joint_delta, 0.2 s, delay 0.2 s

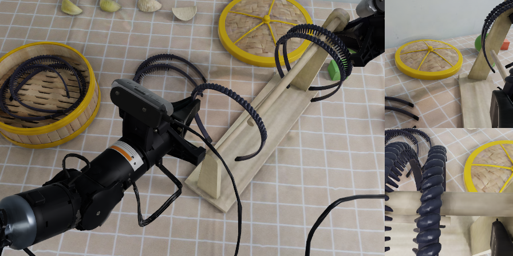R joints -4 126 -118 50 66 -77, 544 -187 194, 42 67 -62, 86 -52 2, 11. L joints -38 85 -41 -13 -30 5, 362 45 207, 83 -52 -22, -51 -86 9, 2. Camera 6 0 753, 50 6 -86, 12 -99 0

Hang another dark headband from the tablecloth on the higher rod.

R500500500500500500495 L475622437477419521498
